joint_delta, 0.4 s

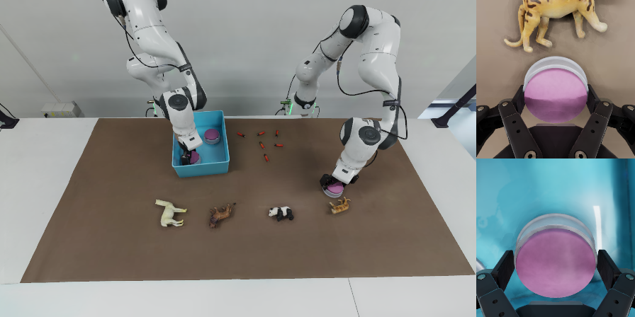R joints 29 2 -5 -143 -1 145 -54, 430 -214 21, 0 0 -100, 99 -16 0, 87. L joints 37 24 -41 -119 24 137 -20, 586 422 13, 2 1 -100, 7 -100 -1, 80. Camera 1052 -27 891, -58 3 -81, 2 100 2

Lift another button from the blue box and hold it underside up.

R499500501500502500499496 L499502501501501499500465
